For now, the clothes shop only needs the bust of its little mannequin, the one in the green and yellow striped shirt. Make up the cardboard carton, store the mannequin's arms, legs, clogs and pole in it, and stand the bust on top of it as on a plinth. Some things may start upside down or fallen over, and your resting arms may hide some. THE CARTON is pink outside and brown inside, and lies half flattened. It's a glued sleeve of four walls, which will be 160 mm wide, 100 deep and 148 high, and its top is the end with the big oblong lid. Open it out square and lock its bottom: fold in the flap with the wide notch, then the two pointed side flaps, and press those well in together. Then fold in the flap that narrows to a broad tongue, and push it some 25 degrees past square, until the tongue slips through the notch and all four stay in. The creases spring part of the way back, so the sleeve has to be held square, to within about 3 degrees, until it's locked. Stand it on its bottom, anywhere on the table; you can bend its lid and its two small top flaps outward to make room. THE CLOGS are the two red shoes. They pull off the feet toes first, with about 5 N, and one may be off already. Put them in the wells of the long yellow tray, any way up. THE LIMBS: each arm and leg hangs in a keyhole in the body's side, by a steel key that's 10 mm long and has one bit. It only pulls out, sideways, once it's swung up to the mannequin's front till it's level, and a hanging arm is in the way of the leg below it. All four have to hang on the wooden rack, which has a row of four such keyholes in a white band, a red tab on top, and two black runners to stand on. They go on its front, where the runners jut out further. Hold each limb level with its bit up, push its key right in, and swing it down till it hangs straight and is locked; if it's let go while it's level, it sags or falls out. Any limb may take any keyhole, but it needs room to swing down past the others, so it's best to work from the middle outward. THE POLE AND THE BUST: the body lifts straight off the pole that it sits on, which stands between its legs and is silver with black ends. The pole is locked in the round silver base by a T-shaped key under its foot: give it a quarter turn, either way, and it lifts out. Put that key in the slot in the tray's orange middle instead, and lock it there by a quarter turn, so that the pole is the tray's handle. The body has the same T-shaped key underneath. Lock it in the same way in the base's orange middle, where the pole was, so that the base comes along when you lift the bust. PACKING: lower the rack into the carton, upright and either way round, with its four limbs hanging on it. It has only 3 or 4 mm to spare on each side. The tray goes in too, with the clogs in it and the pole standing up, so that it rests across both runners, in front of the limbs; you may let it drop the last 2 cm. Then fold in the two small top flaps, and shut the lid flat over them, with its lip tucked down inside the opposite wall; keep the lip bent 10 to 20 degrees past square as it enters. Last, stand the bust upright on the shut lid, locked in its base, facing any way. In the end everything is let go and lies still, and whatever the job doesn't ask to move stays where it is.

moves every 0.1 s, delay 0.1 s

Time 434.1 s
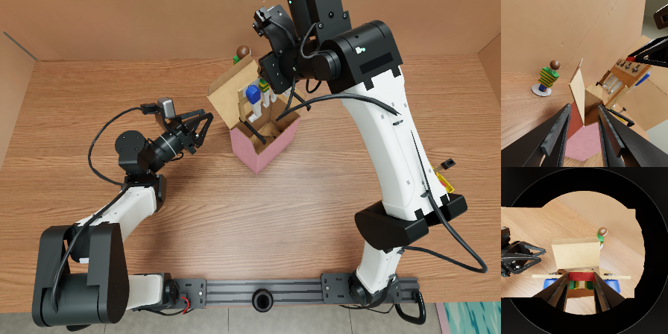C570 R507614347457574552576499565036 L474642338570501571558442443039

R490481494504492506490
R492481493503494506490
R493481493503495506490
R494481493503496506490
R494481493503496506490
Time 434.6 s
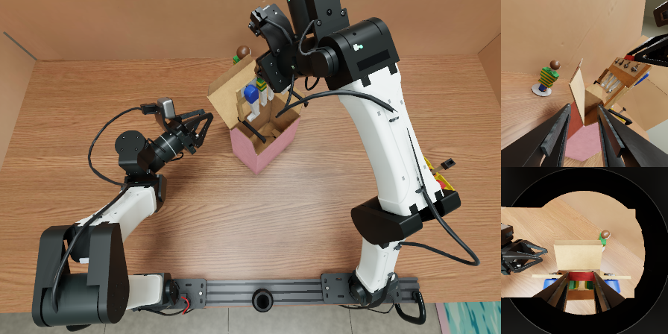C570 R506613347454573550573499568036 L474642338570501571558442443039

R495483494503496505490
R497484495503497504490
R498488496502499503490
R500493498
R501495498
